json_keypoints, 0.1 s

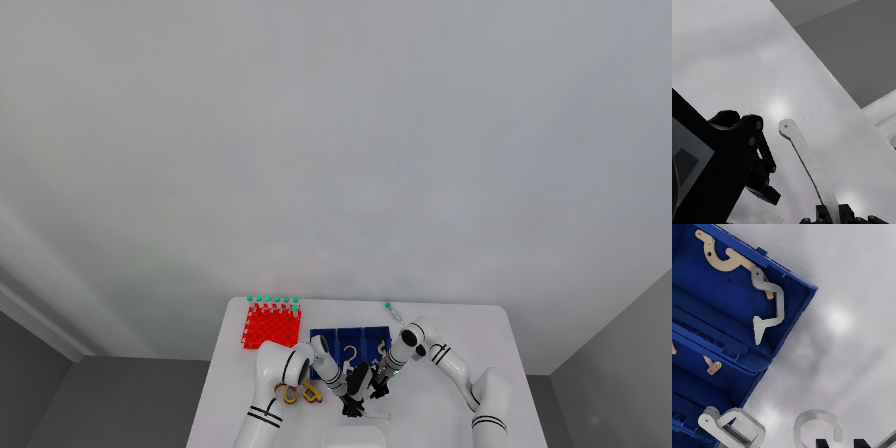R 322 -62 129, -17 34 -93, -84 -54 -4, 25. L 272 -27 101, -23 -40 -89, -86 51 0, 12. Camera -58 28 1317, 68 1 -73, -1 -100 -2
{"right": {"points": [342.0, -102.8, 240.5, 340.8, -50.1, 130.4, 302.9, -74.3, 128.4]}, "left": {"points": [299.3, 21.2, 207.5, 258.0, -18.5, 100.9, 285.5, -34.6, 101.0]}}

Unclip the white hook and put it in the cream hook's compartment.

{"right": {"points": [340.6, -103.7, 235.6, 336.1, -49.0, 126.5, 297.3, -73.7, 125.4]}, "left": {"points": [297.7, 22.5, 208.4, 261.9, -20.3, 101.7, 279.2, -30.4, 101.8]}}
